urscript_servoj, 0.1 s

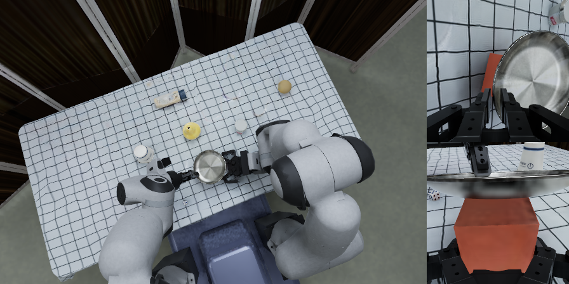R joints -1 26 -3 -153 101 111 136, 356 -78 24, 25 89 -38, 96 -26 0, 63. L joints -16 5 -4 -153 -84 141 10, 359 19 81, 0 -67 -74, 2 -74 67, 12. Camera 230 -14 1199, 20 -8 -98, -36 -93 0
servoj([-0.0186, 0.4562, -0.0456, -2.6693, 1.7675, 1.9377, 2.3699]) # right
rq_move(67) # right
servoj([-0.2851, 0.0960, -0.0690, -2.6666, -1.4655, 2.4657, 0.1768]) # left
rq_move(218) # left

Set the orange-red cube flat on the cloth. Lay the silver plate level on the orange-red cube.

rq_move(120) # right
servoj([-0.2851, 0.0733, -0.0720, -2.6674, -1.4628, 2.4464, 0.1712]) # left
rq_move(197) # left
